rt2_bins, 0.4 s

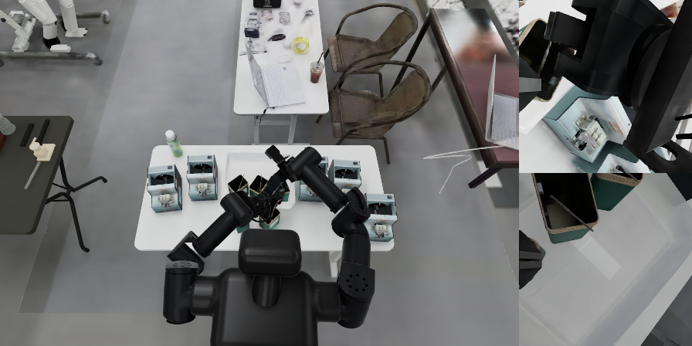R 570 -39 144, 26 27 -93, 73 -69 0, 2. L 498 -60 147, 61 -51 -61, -64 -77 0, 0. Camera -109 6 1426, 48 3 -88, 4 -100 -1

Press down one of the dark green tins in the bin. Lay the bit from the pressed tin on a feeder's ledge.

0 126 129 150 129 129 128 255 128 128 128 128 128 128 255
